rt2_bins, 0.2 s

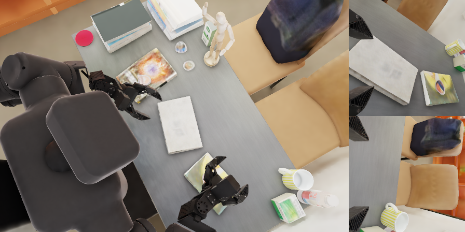R 373 -228 206, 80 11 -58, 14 -99 1, 108. L 230 122 133, 55 -56 -62, -84 -39 -38, 84. Camera 175 -134 1057, 11 20 -97, 88 -48 0

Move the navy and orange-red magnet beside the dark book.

0 122 127 119 129 134 127 0 128 128 128 128 128 128 54
